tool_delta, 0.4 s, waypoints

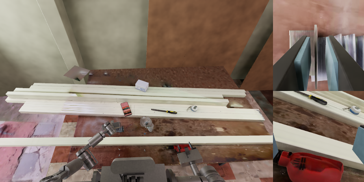R 373 1132 425, -7 37 93, 95 -26 17, 82. L -207 1245 641, 6 92 39, 98 -12 14, 14. Camera 1280, 0 75 66, 100 0 0

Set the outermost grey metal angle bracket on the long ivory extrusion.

R499502500500500500500 L498499506500499499486
